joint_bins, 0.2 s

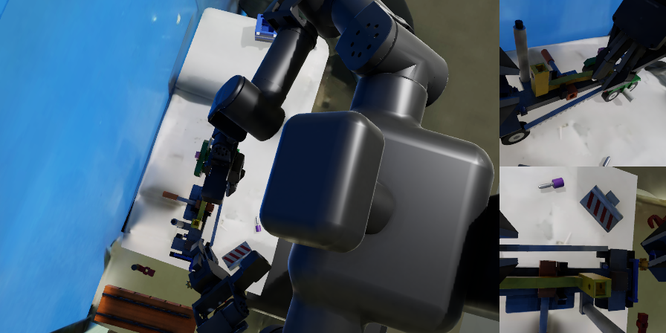R joints -35 -43 76 -134 -9 67 36, 234 -26 83, -5 41 -91, 100 9 -1, 20. L joints 47 42 -5 -141 -56 0 -39, 227 129 129, 48 -52 -71, -71 25 -66, 23. Camera 124 99 1150, 6 -18 -98, -95 -32 0

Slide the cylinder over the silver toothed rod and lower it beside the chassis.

130 133 131 136 130 124 125 49 128 128 128 128 128 128 128 0
